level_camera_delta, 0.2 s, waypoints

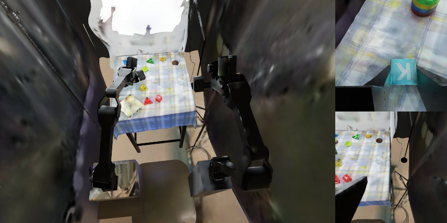R 183 584 484, -8 66 75, 99 0 10, 86. L -256 852 699, -26 82 50, 89 0 46, 24. Camera 872, -1 87 49, 100 1 0

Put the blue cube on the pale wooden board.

R500500500 L500500500500500500476
